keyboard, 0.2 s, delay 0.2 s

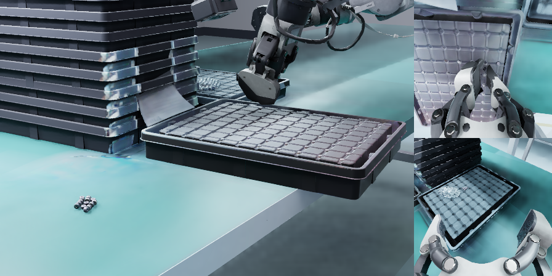R 102 110 1105, -95 24 -20, -21 -2 98, 121. L 75 171 782, -28 95 14, 45 0 89, 4. Camera 233, 0 29 96, 100 0 0

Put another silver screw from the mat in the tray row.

L> f5 x2
